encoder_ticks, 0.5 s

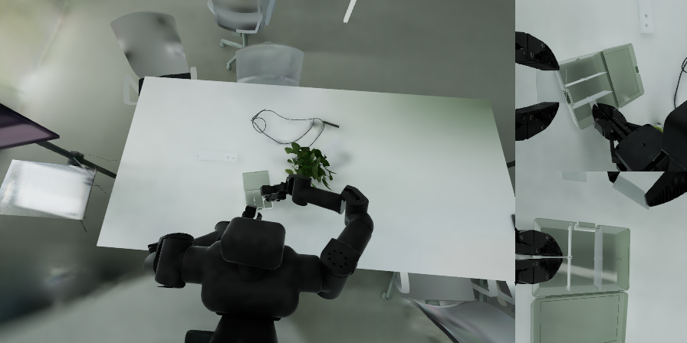R joints -57 -37 101 -93 -20 28 33, 329 -54 49, -8 40 -91, 98 20 0, 2. L joints 3 34 -62 -125 61 26 71, 222 23 121, 54 -11 -83, -16 -99 3, 47. Camera 67 -8 1360, 31 2 -95, 7 -100 0
1395,1625,3197,986,1822,2366,2419,2,2086,2440,1348,626,2738,2348,2851,47

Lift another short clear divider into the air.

1401,1628,3196,998,1821,2361,2414,20,2101,2496,1265,605,2541,2267,2781,37
